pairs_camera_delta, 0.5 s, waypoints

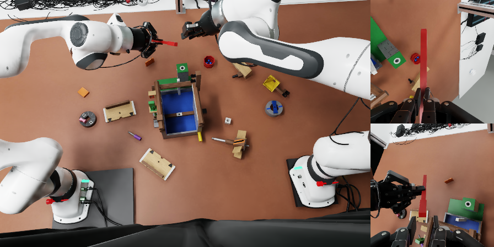R 8 -309 891, -59 4 81, 80 -16 58, 31. L -103 -324 1000, 58 -19 79, 13 -94 -32, 10. Camera 1171, -1 -35 -94

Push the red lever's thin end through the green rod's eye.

R: position x=+0 y=+0 z=+0 grip=-1 | L: position x=+13 y=+4 z=-14 rotation rx=-3.0 ry=+3.3 rz=-6.0 grip=-10
